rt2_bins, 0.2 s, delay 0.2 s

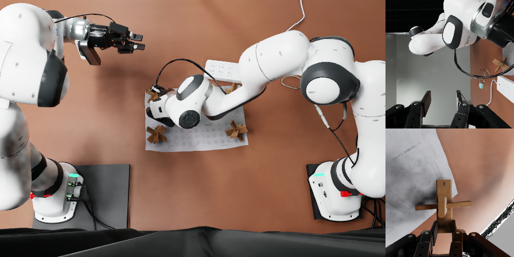R 372 147 65, 65 34 -68, 20 78 59, 27. L 420 193 313, -18 -98 0, 1 -1 -100, 46. Camera -165 29 1102, 33 -1 -94, -1 -100 1

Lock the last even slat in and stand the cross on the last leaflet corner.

0 128 128 127 129 128 128 123 128 128 128 128 128 128 123
